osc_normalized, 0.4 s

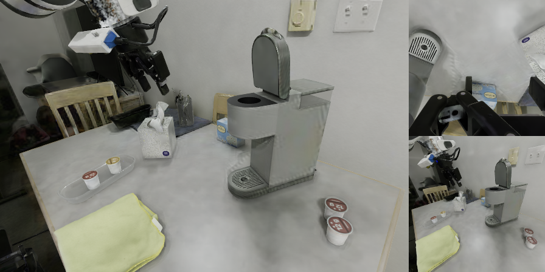R 579 29 309, 33 0 -94, -4 100 -2, 70. Camera 269 -427 446, 64 61 -46, 66 -75 -6

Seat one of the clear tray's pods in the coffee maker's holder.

[-0.094, 0.213, -0.162, 0.008, 0.046, 0.098, -0.60]
